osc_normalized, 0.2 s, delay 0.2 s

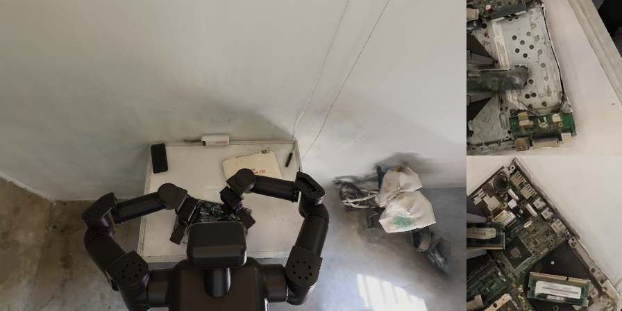R 298 -50 37, -6 1 -100, -63 78 4, 28. L 260 124 31, -5 1 -100, 44 90 -2, 31. Camera -3 -30 1266, 44 -3 -90, -3 -100 2

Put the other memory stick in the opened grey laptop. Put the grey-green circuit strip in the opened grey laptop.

[-0.001, 0.004, -0.013, 0.000, 0.000, 0.000, 1.00, 0.002, -0.004, -0.012, 0.000, 0.000, 0.000, 1.00]
